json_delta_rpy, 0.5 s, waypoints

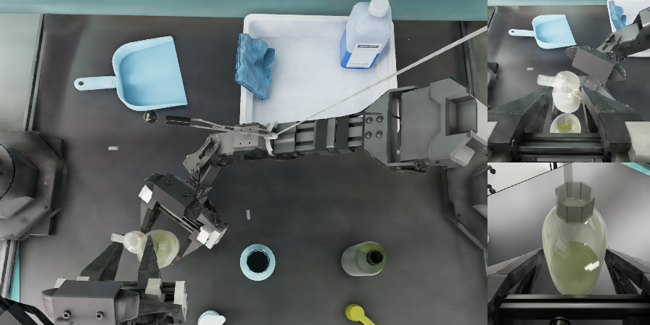R -108 156 46, -75 51 -41, 57 82 -1, 62. L -118 153 228, 88 0 -47, 0 -100 0, 30. Camera -160 5 803, 26 1 -97, 2 -100 -1

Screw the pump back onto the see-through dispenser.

{"right": {"position": {"x": -2.0, "y": 1.8, "z": 0.4}, "rotation": {"roll": -0.2, "pitch": 0.2, "yaw": -0.2}, "grip": 0.98}, "left": {"position": {"x": -0.5, "y": 4.5, "z": -55.4}, "rotation": {"roll": 0.7, "pitch": -0.5, "yaw": 5.8}, "grip": 0.22}}
